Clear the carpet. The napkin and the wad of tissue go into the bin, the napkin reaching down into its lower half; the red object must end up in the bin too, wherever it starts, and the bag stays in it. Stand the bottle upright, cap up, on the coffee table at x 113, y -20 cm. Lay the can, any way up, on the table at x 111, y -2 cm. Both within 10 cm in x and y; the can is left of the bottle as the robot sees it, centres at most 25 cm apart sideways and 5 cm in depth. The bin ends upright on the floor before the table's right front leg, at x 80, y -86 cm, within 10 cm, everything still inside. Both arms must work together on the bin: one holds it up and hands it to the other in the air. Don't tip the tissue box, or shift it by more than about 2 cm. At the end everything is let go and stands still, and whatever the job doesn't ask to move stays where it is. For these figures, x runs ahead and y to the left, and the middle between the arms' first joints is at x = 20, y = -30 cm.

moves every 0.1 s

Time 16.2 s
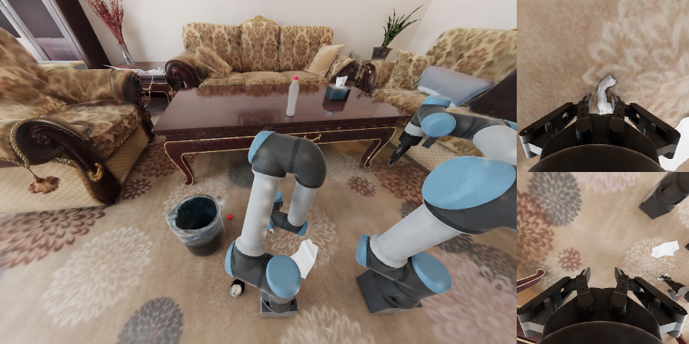C543 R677629407500600500420501440051 L529740380500600500597500475034

L500501500500500500460
L500500500500500500473
L500500500500500500481
L500499500500500500482
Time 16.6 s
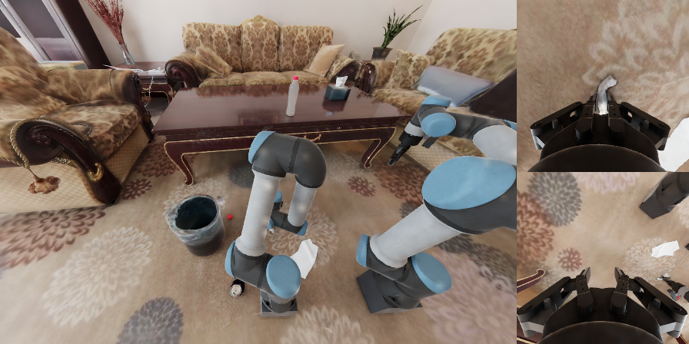C543 R677629407500600500420501440051 L529741380500600500597500475018

L500499500500500500482
L500489500500500500482
L500479500
L497456499
L495436498
L484416496
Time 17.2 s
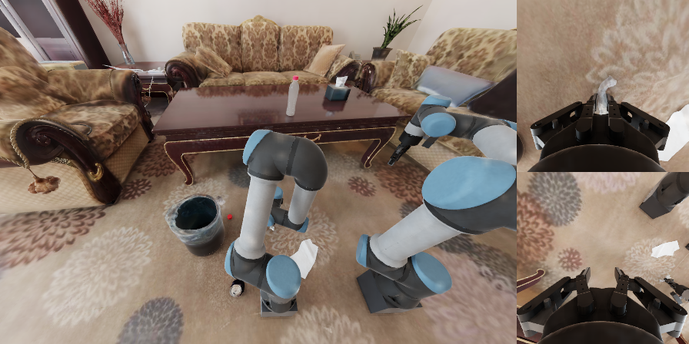C543 R677629407500600500420501440051 L528732381500600500597500475018

L475402493
L460397489
L449395486
L439396483
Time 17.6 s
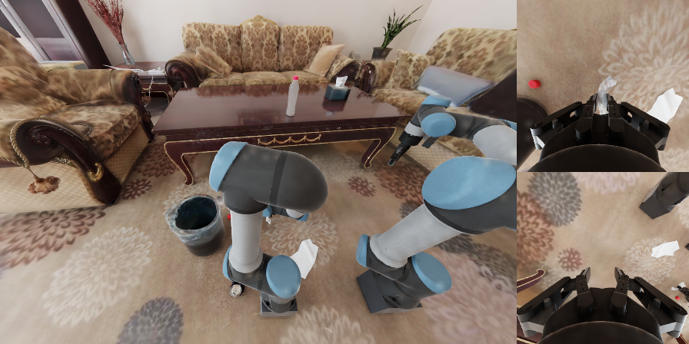C543 R677629407500600500420501440051 L520708379500600500597500475018

L432398482
L427400481
L423403480
L419406479
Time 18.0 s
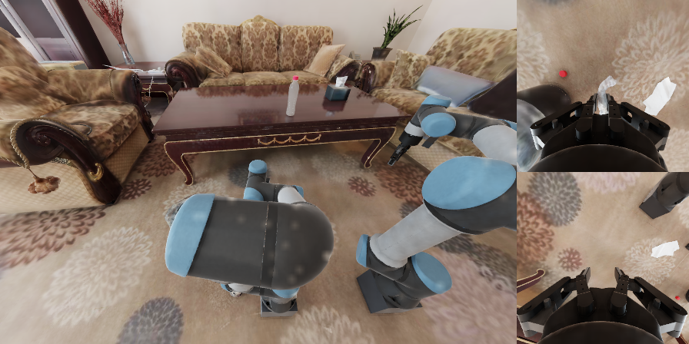C543 R677629407500600500420501440051 L505687375500600500597500475018

L416409479
L411414478
L407419477
L401429477
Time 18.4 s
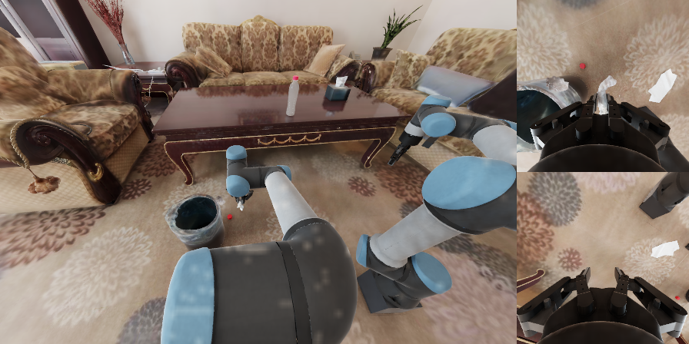C543 R677629407500600500420501440051 L482664370500600500597500475018

L396437476
L390456476
L386472476
L391494478
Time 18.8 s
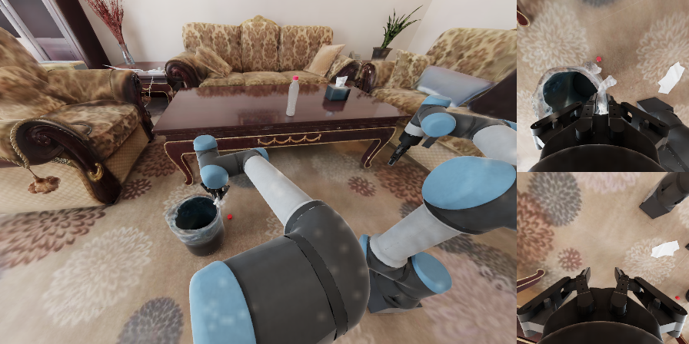C543 R677629407500600500420501440051 L456652365500600500597500475018

L398511480
L418519484
L436523488
L458518492
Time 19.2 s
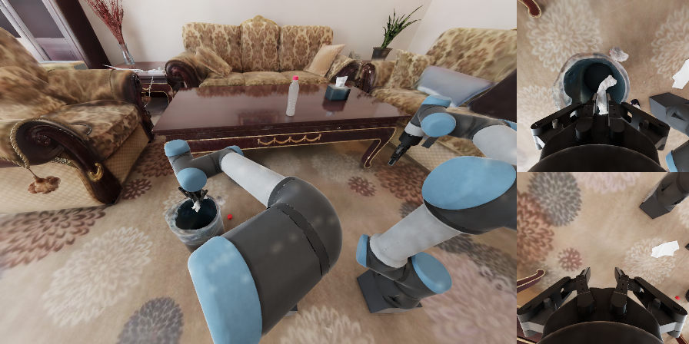C543 R677629407500600500420501440051 L435655360500600500597500475017

L475512495
L487506498
L494503499
L498501500
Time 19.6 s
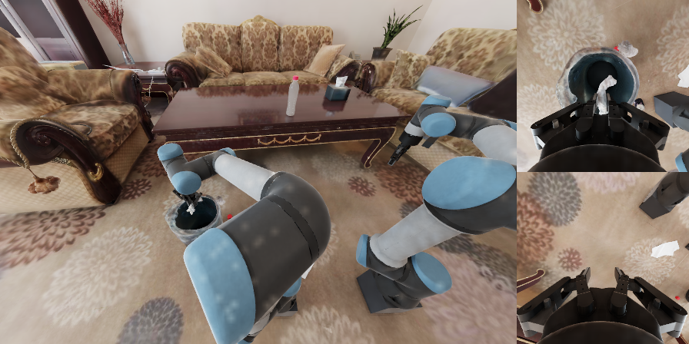C543 R677629407500600500420501440051 L430658359500600500597500475017

hold
L502499501
L502499501
L502499501
L502499501
L502499500
L502499500
hold
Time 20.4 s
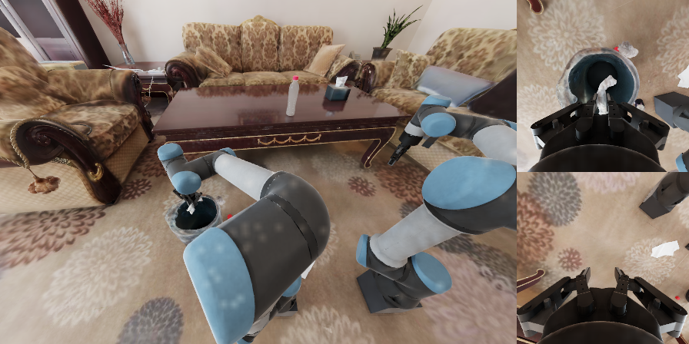C543 R677629407500600500420501440051 L430658360500600500597500475017

hold
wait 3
L497510498
L495519496
L494540494499500499490
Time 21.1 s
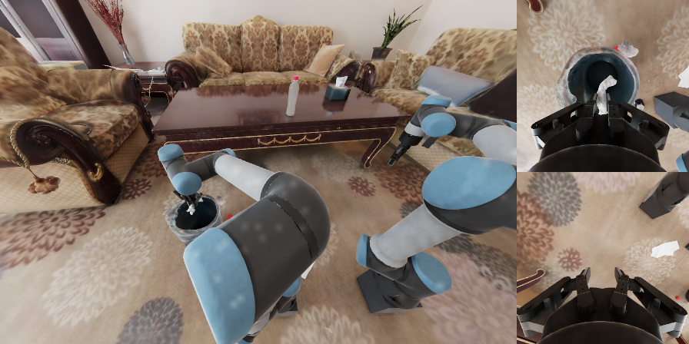C543 R677629407500600500420501440051 L430659359500600500597500475017

L493560492497500498490
L496579492495500496490
L500593491493500494490
L503602491492500493490
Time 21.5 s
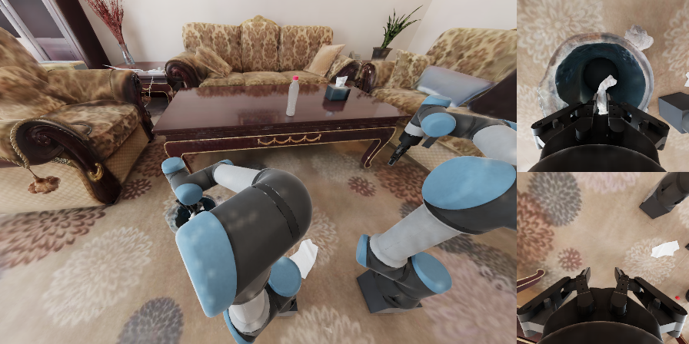C543 R677629407500600500420501440051 L429676357503600497597497476016

L505606490491501493490
L506608490491501493490
L506609489490501493490
L506604490491500493490
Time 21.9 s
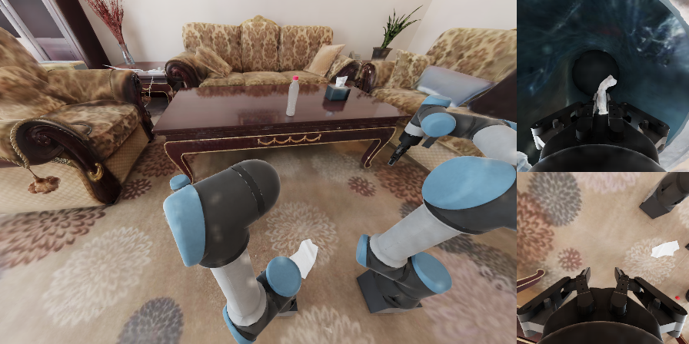C543 R677629407500600500420501440051 L430698356508599490596490476016

L506598490491500493490
L505581492493500495490
L503565494495500496490
L502549496497500498490
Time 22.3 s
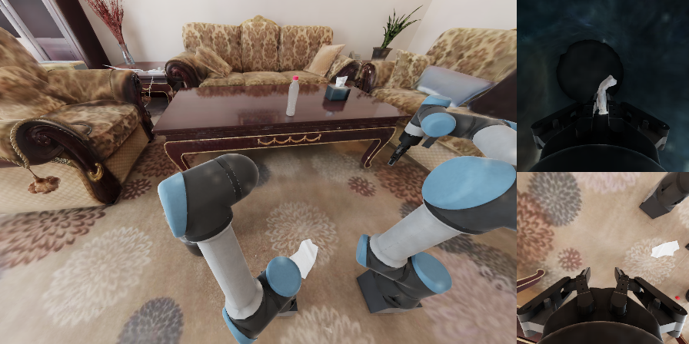C543 R677629407500600500420501440051 L432721354513598483596483476016

L501538497
L500526498
L500517499
L500510499
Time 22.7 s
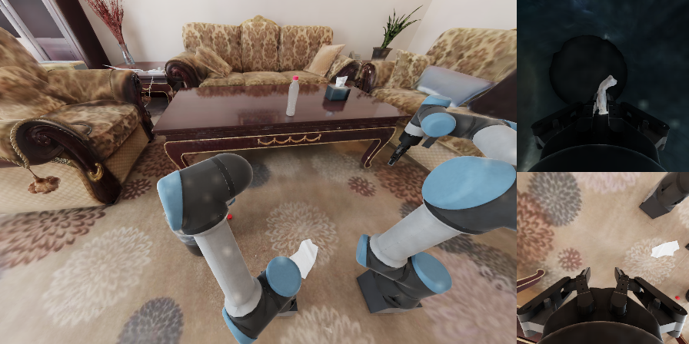C543 R677629407500600500420501440051 L432728353514597482596482477016

L500506499
L500504499
L500503499
L500502500
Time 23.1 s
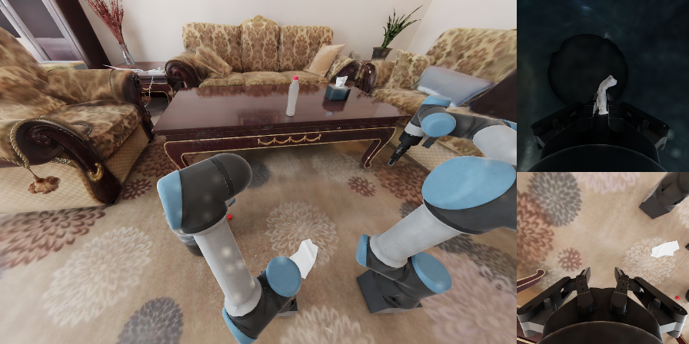C543 R677629407500600500420501440051 L432729353514597482596482477016

hold
hold
hold
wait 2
L499499500500500500524
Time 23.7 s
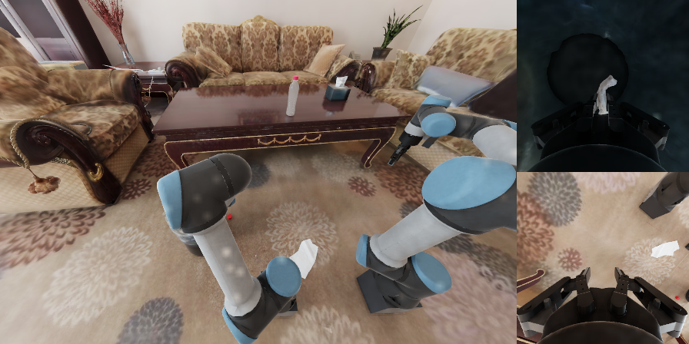C543 R677629407500600500420501440051 L432729353514597482596482477016

L499498500500500500524
L499498500500500500524
L499498500500500500524
L499490501501500500519
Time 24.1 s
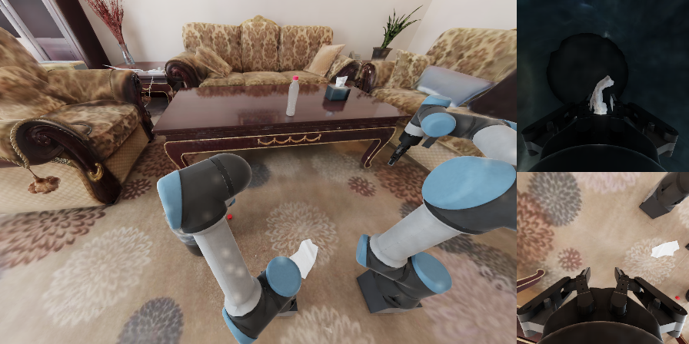C543 R677629407500600500420501440051 L432729353514597482596482477038

L498481502502500501500
L497460504503500502500
L497442505505500503500
L496420506506500505500
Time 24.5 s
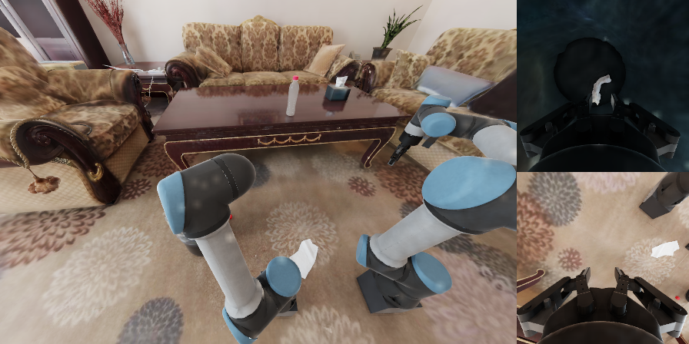C543 R677629407500600500420501440051 L431721354513598484596484476040

L495404507507500506500
L495393507508500506500
L495387507509500506500
L496384509509500507500
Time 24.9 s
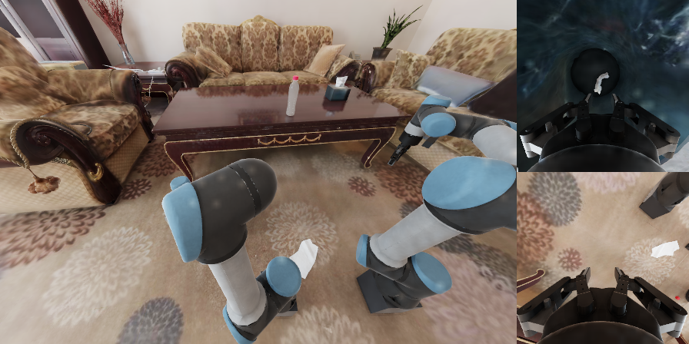C543 R677629407500600500420501440051 L430697356508599490596490476040

L496383510509501507500
L502390522507502507500
L508397532505503507500
L519415552502505507500
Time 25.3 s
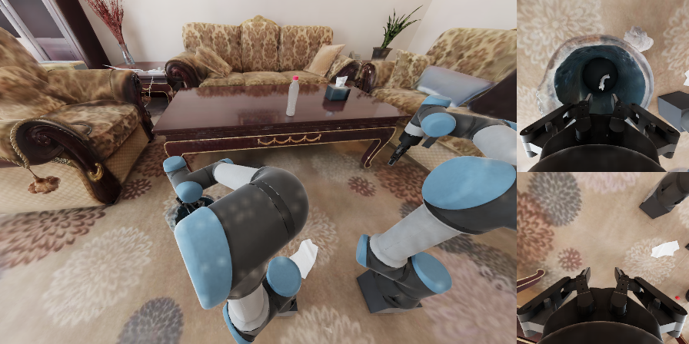C543 R677629407500600500420501440051 L430671360502600496597497474040

L528431569499507507500
L538454584496509507507
L545472594493511507507
L550497595491512506510
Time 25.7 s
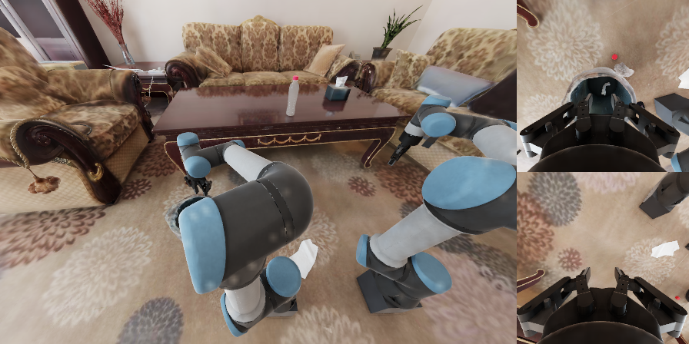C543 R677629407500600500420501440051 L437658379496600493595502467043

L554518593489513506510
L554545579488513506508
L553566566488513506506
L548586546489512505506
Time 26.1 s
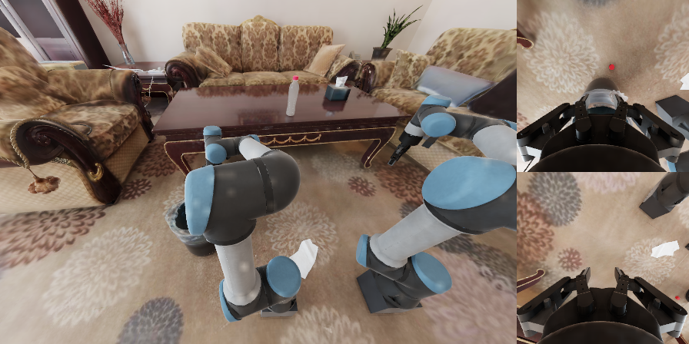C543 R677629407500600500420501440051 L449666399490598484590503457051

L543599531490511505505
L538608517491510504505
L534613507491509503500
L530615500491508503500
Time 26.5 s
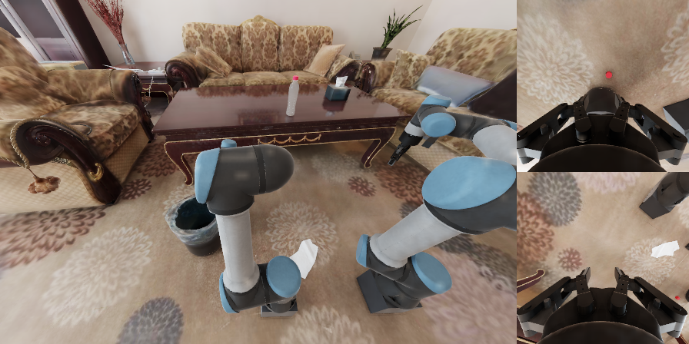C543 R677629407500600500420501440051 L459690405485596478586502449056

L527617495492507503500
L521610491493506502500
L515603488494505502500
L509584487496504501500
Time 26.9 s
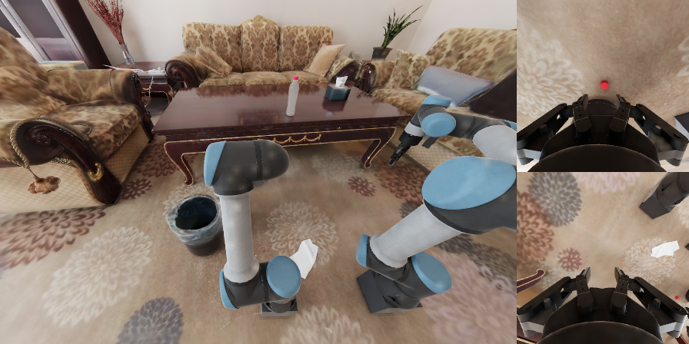C543 R677629407500600500420501440051 L464716404482595473584501445057

L503567487497503501500
L501545490
L500528493
L501516495
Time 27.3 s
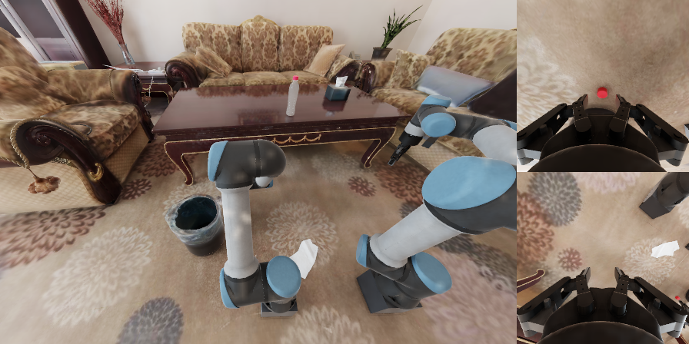C543 R677629407500600500420501440051 L464728402481594472583500444057

L501509497
L501505498
L501502499
hold
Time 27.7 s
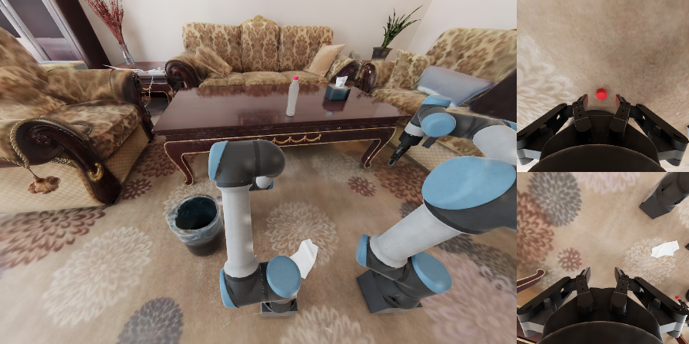C543 R677629407500600500420501440051 L464730401480594472582500443057

hold
L500498500
L500498500
L500498500
L500498500
L500498501
L500498501
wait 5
L495505498
L491510496
L489520493
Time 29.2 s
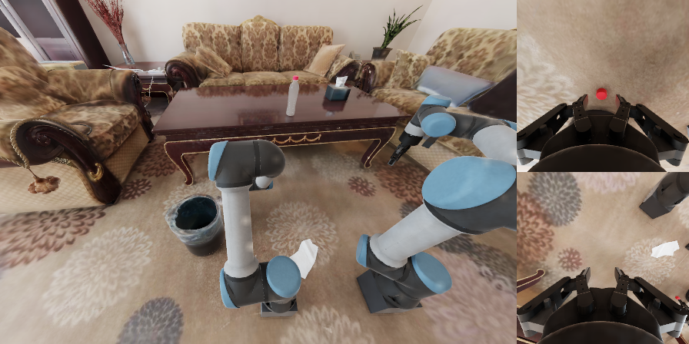C543 R677629407500600500420501440051 L464730401481594472582500443057

L488529490
L489530489
L491528490
L494521492
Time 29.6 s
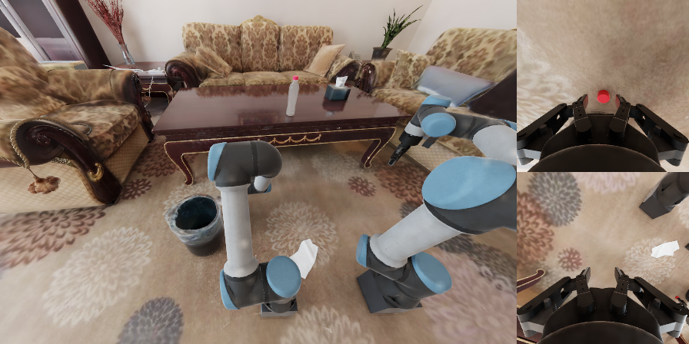C543 R677629407500600500420501440051 L461736399481594472582500443057

L496515493
L498510495
L499507496
L499506496499500500460
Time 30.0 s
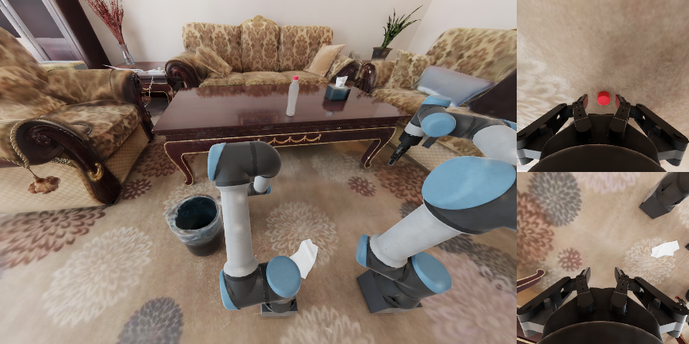C543 R677629407500600500420501440051 L461738399481594472582500443057

L499505497499500500460
L499504497499500500460
L499503498
L500502498500500500460
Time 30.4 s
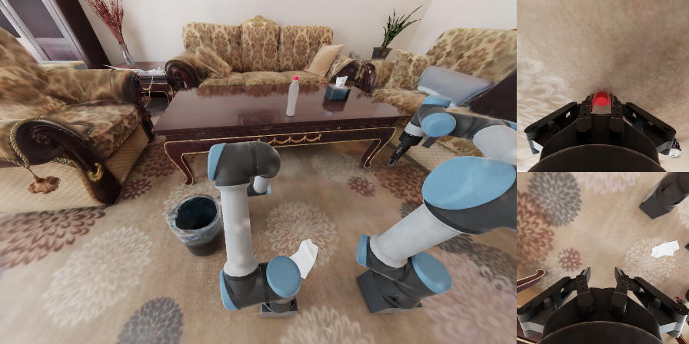C543 R677629407500600500420501440051 L461739398481594472582500443030

L500501499500500500469
L501499499500500500472
L501499499500500500472
L501498499500500500472
L501498499
L501498499
L501499500
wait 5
L503489503
L505479506
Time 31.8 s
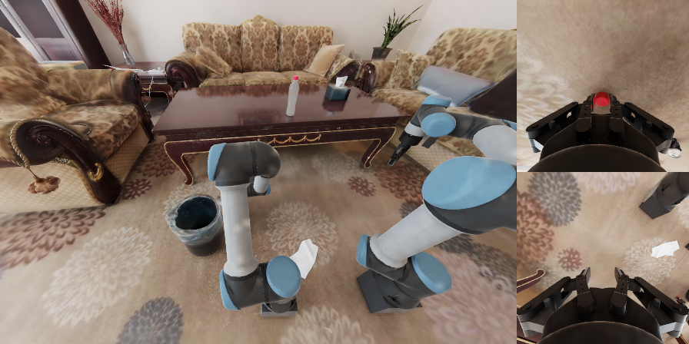C543 R677629407500600500420501440051 L461739398480594472582500443028

L508456512
L510435519
L507412524502500499490
L503395527503500498490
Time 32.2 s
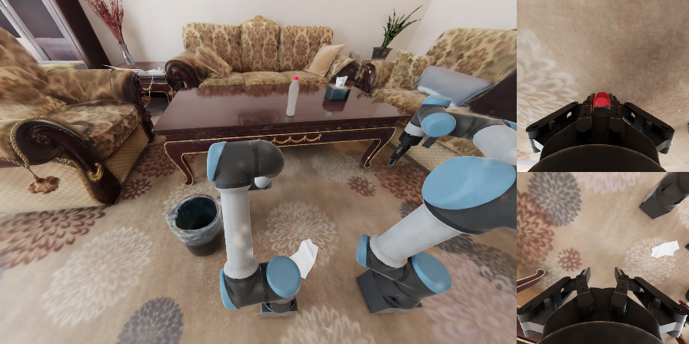C543 R677629407500600500420501440051 L462727401481594471582499443028

L494384526504500497490
L487378524505500497490
L479375519506500496490
L473373514507499496490
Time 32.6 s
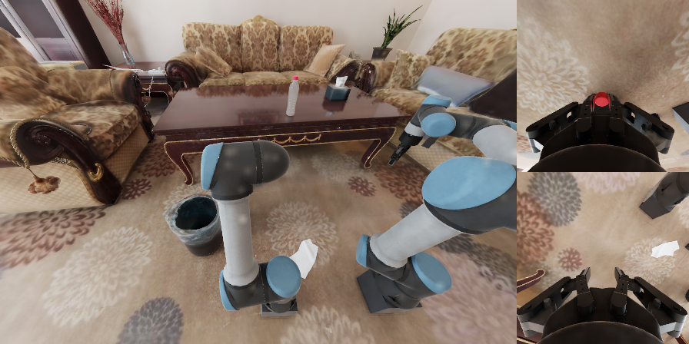C543 R677629407500600500420501440051 L459700406483595474582499443028

L467374505508499495490
L463374498509499495490
L458380482510500494490
L454386468511500493490
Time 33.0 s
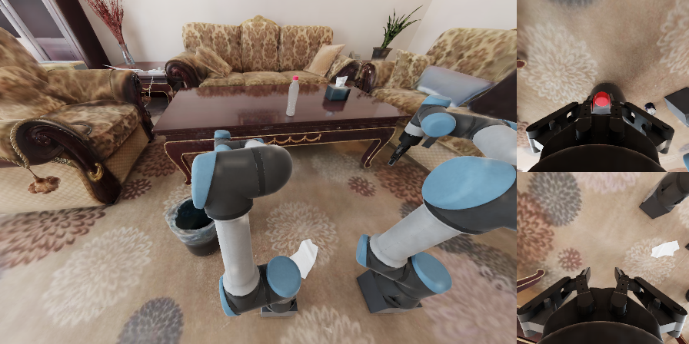C543 R677629407500600500420501440051 L450671406487597480583499444028

L451406446512500493490
L449424428513500492490
L451452411513500492490
L454475399512500493490
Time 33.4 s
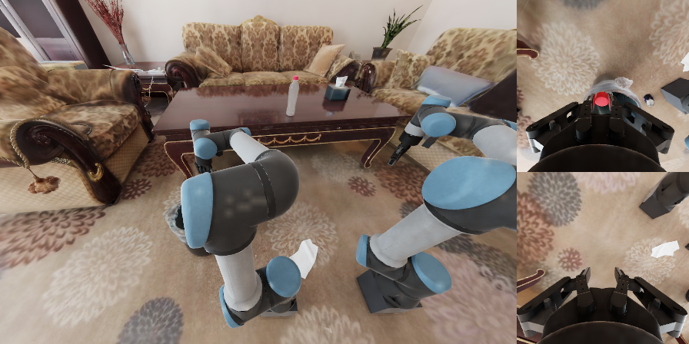C543 R677629407500600500420501440051 L438653390494599489583499444028

L460496398511500494490
L466511401510500495490
L475515419508500496490
L482515435506500497490
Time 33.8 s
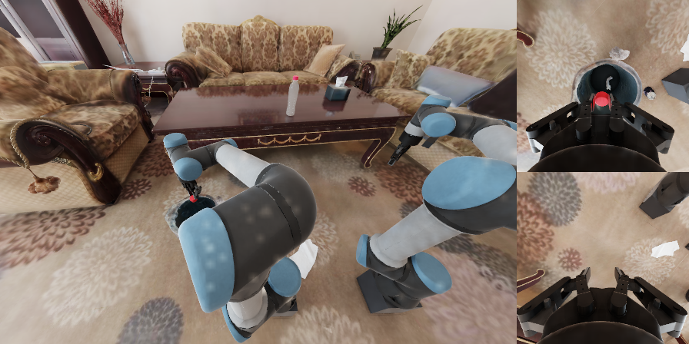C543 R677629407500600500420501440051 L429655367499600497582499443028

L489510457504500498490
L494505474
L497501487
L499498494
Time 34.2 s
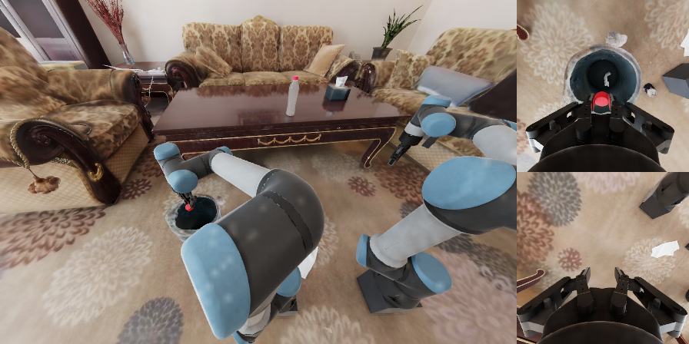C543 R677629407500600500420501440051 L427658359500600499582499443028

L500497498
L501497499
L501497500
L501498501
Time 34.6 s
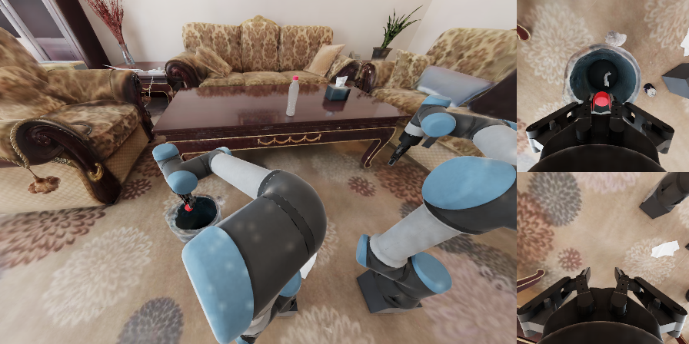C543 R677629407500600500420501440051 L427657358500600500582500443028

hold
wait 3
L501510502
L501519503
L502540503499500499490
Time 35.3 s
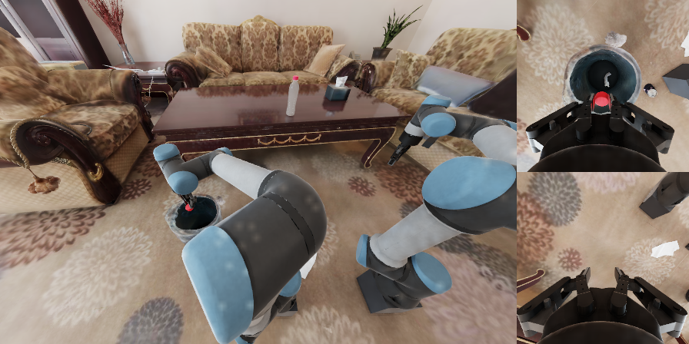C543 R677629407500600500420501440051 L427658359500600500582500443028

L504560503498500498490
L505579500495500497490
L506592497493500495490
L507601493492500494490
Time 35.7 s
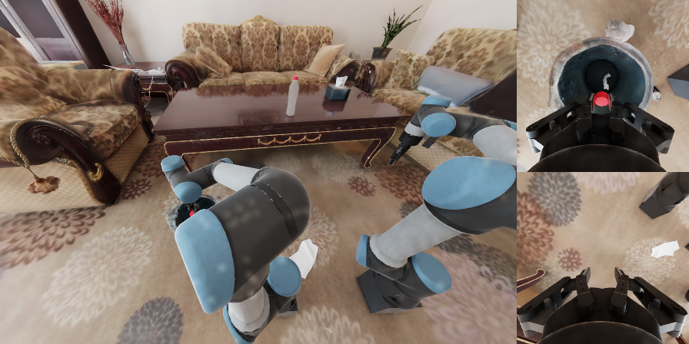C543 R677629407500600500420501440051 L428675359502600497582497443028

L507605491491500493490
L508608489490500492490
L508609489490500492490
L508603489490500493490
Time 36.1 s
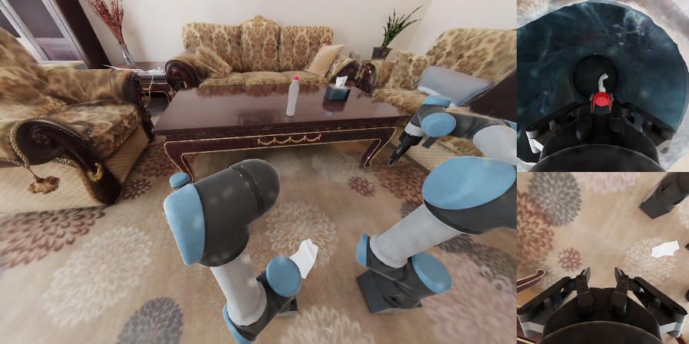C543 R677629407500600500420501440051 L430700358508599490582487444028

L508596489490500493490
L506579491493500495490
L505563493494500496490
L503548495497500497490
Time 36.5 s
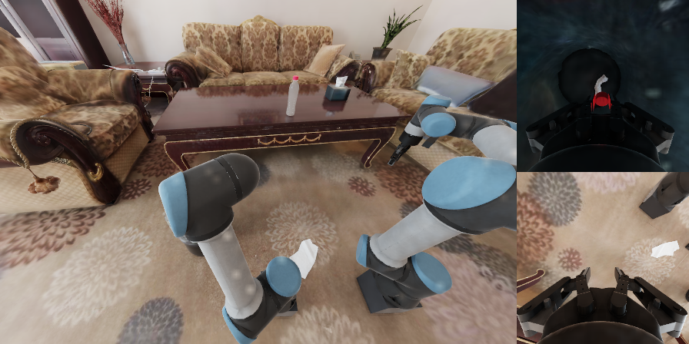C543 R677629407500600500420501440051 L431718356512598484581481445028

L502537496
L501526497
L501517498
L501510498
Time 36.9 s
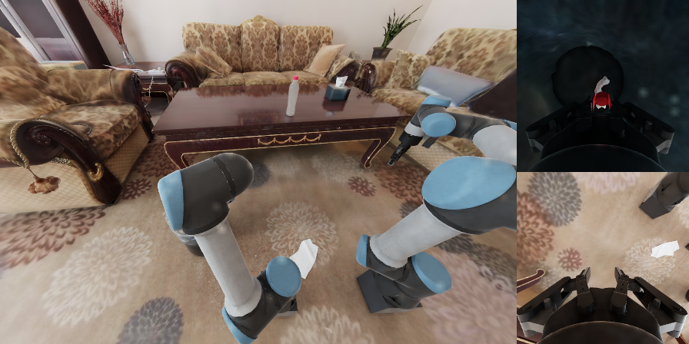C543 R677629407500600500420501440051 L431726356514598483581479445028

L501506498
L501504498
L501504498
L500503498
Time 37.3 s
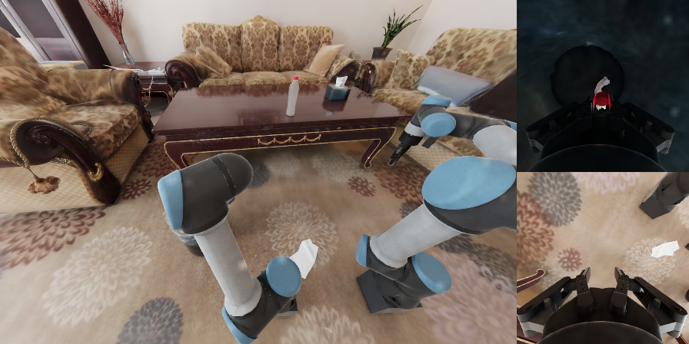C543 R677629407500600500420501440051 L431727356514597483581479445028

L500502498
hold
hold
hold
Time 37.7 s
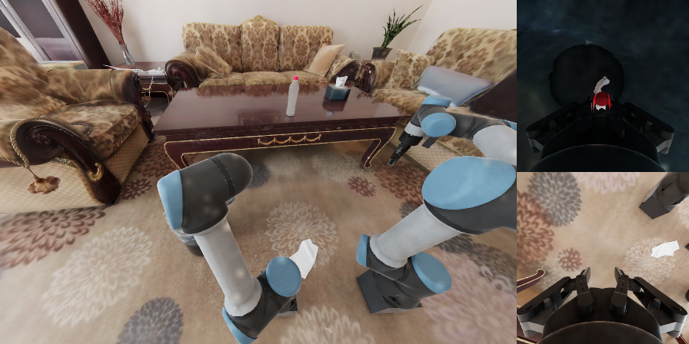C543 R677629407500600500420501440051 L431727355514597482581478445028

hold
hold
L500499500500500501524
L500498500500500501524
L500499501500500501524
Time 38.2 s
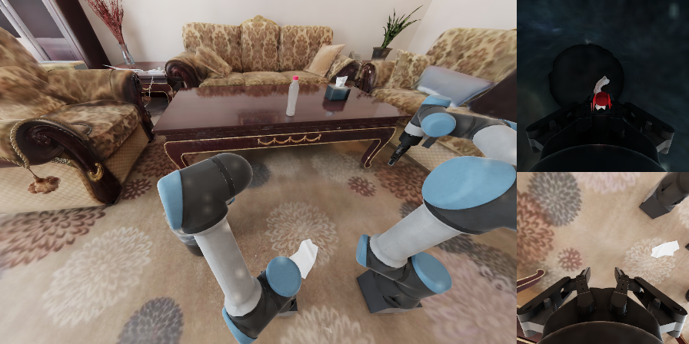C543 R677629407500600500420501440051 L432727355514597482581478445029

L500498501500500500524
L499489502501500501520
L499480503501500501505
L498458504503500502500
